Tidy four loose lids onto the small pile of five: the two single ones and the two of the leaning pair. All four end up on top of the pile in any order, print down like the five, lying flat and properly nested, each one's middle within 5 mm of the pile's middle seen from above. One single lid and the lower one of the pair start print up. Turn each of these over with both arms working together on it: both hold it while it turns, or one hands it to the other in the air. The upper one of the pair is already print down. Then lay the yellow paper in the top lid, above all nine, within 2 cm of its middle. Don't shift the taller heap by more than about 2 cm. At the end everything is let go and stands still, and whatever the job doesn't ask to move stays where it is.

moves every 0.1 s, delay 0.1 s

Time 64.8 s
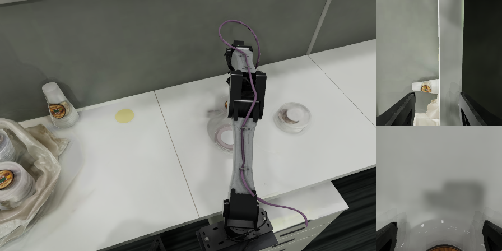C551 R555705457531594514543500410080 L476708318495500600500600500040

R501515497
R501515496497499501500
R501515496497499501500
R501515495497499501500
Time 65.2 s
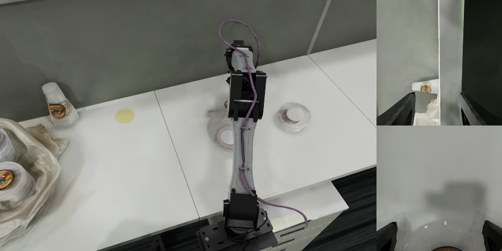C551 R555705457531594515543500410080 L476708318495500600500600500040

R501514495497499501500
R501513495497499501500
R501508498
R500503500
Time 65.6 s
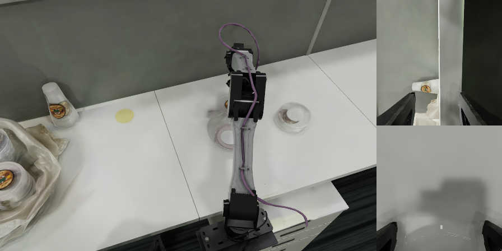C551 R555708456531594513543498410080 L476708318495500600500600500040

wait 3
R495500499
R491500497
R487500495
R485500492
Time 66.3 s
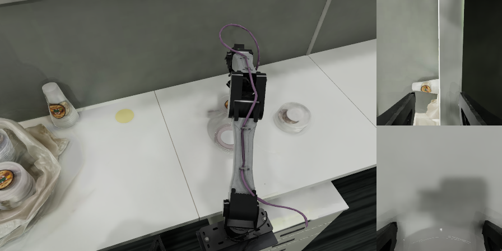C551 R555709456530594514544499410080 L476708318495500600500600500040

R479500488
R472500486
R464499483498497502500
R459500481497496502500
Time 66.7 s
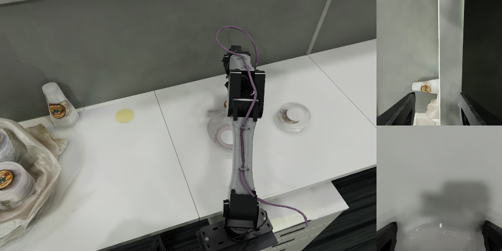C551 R552709455533593515543500410080 L476708318495500600500600500040

R454500479497493503500
R452500479497491503500
R450501477497486503500
R448501476497483503500
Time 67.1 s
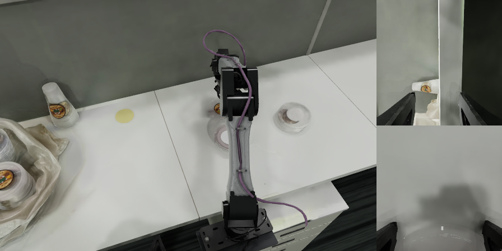C551 R540709450532593518549500413080 L476708318495500600500600500040

R448501474497480503500
R448501474497478502500
R450501472496476502500
R452501471496475502500
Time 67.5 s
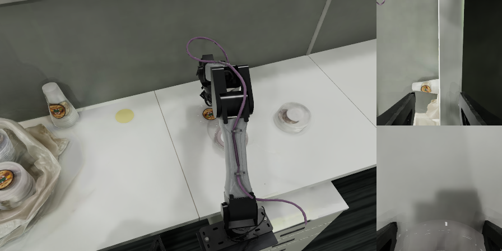C551 R527709444528593524565500424080 L476708318495500600500600500040

R454502467496475502500
R456502464496476502500
R457502459496476502500
R459502457496477502500
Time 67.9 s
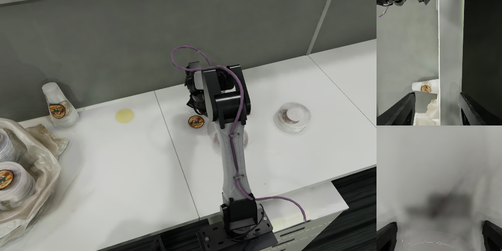C551 R515709436522593529580500440080 L476708318495500600500600500040

R462502453496479501500
R464502451496480501500
R466502448496482501500
R469502446495484501500
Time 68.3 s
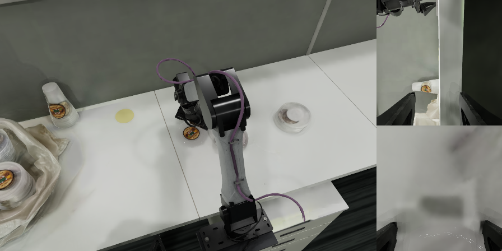C551 R504709423516593533590500457080 L476708318495500600500600500040

R472502444495486501500
R475502442495488501500
R478502440496490501500
R480502439496492500500
